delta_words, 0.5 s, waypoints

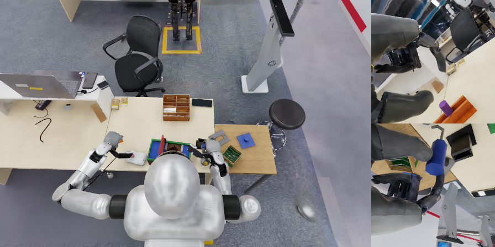R 116 1211 507, -21 96 18, 13 -16 98, 23, tips 44 128 100, 41 157 116, 15 109 55, -1 115 59, -24 114 57. L -419 1236 550, -26 90 36, -47 21 -86, 37, tips 42 -118 95, 44 -152 129, 17 -105 64, 1 -110 63, -23 -110 63. Camera 1402, 0 88 48, 100 0 0

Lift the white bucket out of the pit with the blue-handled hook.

R up 32 away 48 tipaway 1 ccw 19 tipright 1 close 23t500500501i500500500l500500500 L right 0 open 3t500500500i500500500r500500500
